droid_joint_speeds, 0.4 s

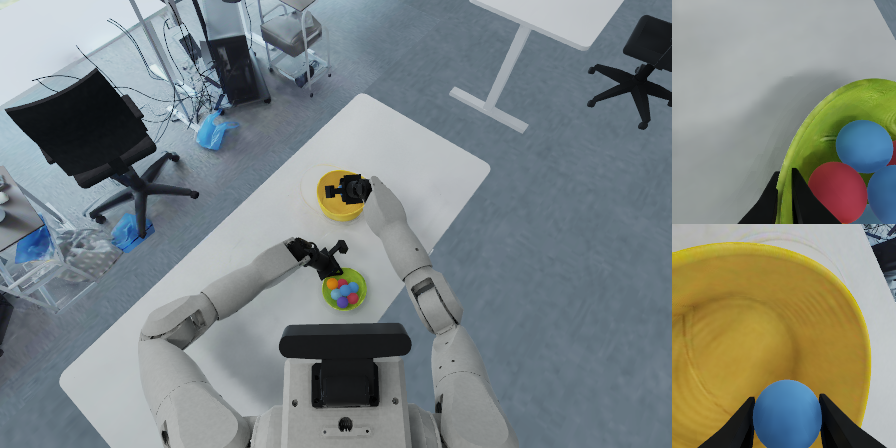R joints -44 -10 36 54 42 -4 52, 820 -21 122, 48 40 -78, 83 7 55, 38. L joints 46 37 -76 -85 45 40 34, 530 -3 41, -6 -63 -78, -89 -32 32, 7. Camera 37 13 1322, 47 0 -88, -1 -100 0

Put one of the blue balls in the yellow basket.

[-0.08, 0.11, 0.02, -0.36, 0.02, 0.15, -0.18, 0.63, 0.00, 0.00, 0.00, 0.00, 0.00, 0.00, 0.00, 1.00]
